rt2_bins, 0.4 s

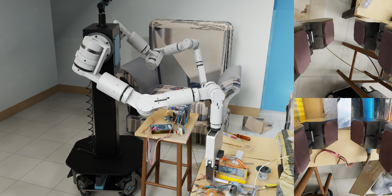R 619 -544 33, 2 1 -100, -44 -90 -2, 22. L 682 189 141, 20 -39 -90, -11 -92 38, 40. Base. Camera 364 -1904 956, -5 94 -34, 100 5 0

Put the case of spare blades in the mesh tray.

0 130 131 116 127 127 129 201 128 128 128 128 128 128 155 128 128 128
